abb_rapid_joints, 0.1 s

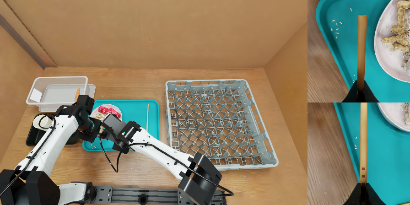R joints 58 106 86 -51 -6 -17, 217 113 134, 9 31 -95, 97 -26 0, 6. L joints -1 87 65 -68 0 -76, 252 245 119, -2 -2 -100, 97 -25 -1, 4. Camera 52 -38 842, 47 1 -88, 3 -100 0
T_ROB_R: MoveAbsJ [57.8,106.3,86.4,-51.3,-6.0,-17.4], vmax, fine, tool0;
T_ROB_R: g_MoveTo 5.6;
T_ROB_L: MoveAbsJ [-1.3,87.3,64.6,-68.3,0.5,-76.2], vmax, fine, tool0;
T_ROB_L: g_MoveTo 4.5;

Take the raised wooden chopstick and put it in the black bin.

T_ROB_R: MoveAbsJ [57.8,106.3,86.3,-51.4,-6.1,-17.4], vmax, fine, tool0;
T_ROB_R: g_MoveTo 30.1;
T_ROB_L: MoveAbsJ [-1.2,87.6,64.6,-68.3,0.2,-76.1], vmax, fine, tool0;
T_ROB_L: g_MoveTo 0.0;
